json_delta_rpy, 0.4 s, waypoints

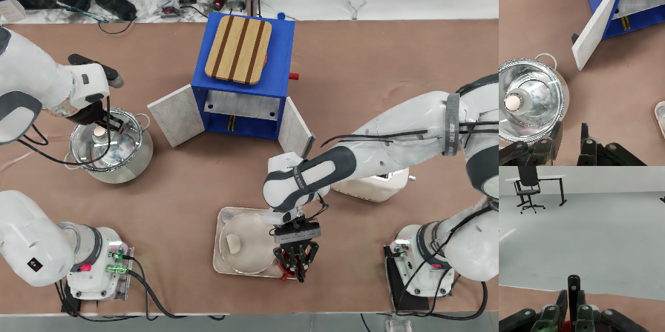R -84 -118 124, -88 -15 -45, -16 99 -2, 13. L 265 362 371, 16 -7 -98, -42 -91 0, 22. Camera -89 23 1036, 35 0 -94, -1 -100 0

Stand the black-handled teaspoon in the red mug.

{"right": {"position": {"x": 5.1, "y": -1.3, "z": -8.7}, "rotation": {"roll": 1.2, "pitch": -0.9, "yaw": 1.9}, "grip": 0.31}, "left": {"position": {"x": -0.1, "y": -0.1, "z": 0.0}}}
